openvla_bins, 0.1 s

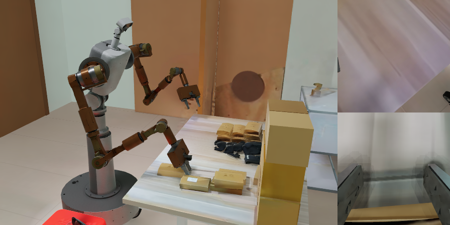R 100 300 1704, 46 87 17, -30 33 -90, 40. L 177 -45 2367, 32 92 -22, -86 18 -49, 84. Base. Camera 892, 0 -94 -34

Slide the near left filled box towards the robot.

125 128 127 128 132 129 122 128 128 128 128 128 128 254 128 128 128
